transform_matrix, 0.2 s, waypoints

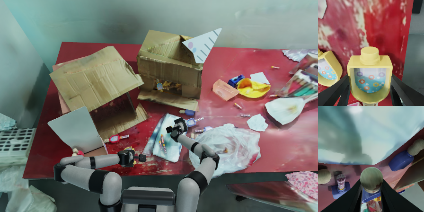R 580 -195 76, 50 -36 -79, 85 37 37, 23. L 286 162 77, 4 0 -100, -100 -3 -4, 50. Camera -98 -38 1332, 55 2 -83, 6 -100 1
right matrix: -0.161 0.853 0.496 0.580 0.855 0.372 -0.362 -0.195 -0.494 0.366 -0.789 0.076; gripper: 0.023
left matrix: 0.026 -0.999 0.035 0.286 -1.000 -0.026 -0.003 0.162 0.004 -0.035 -0.999 0.077; gripper: 0.050

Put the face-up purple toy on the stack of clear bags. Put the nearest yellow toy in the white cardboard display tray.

right matrix: -0.169 0.845 0.508 0.577 0.851 0.384 -0.357 -0.167 -0.497 0.372 -0.784 0.079; gripper: 0.013
left matrix: 0.119 -0.992 0.051 0.265 -0.993 -0.118 0.017 0.196 -0.011 -0.052 -0.999 0.072; gripper: 0.036
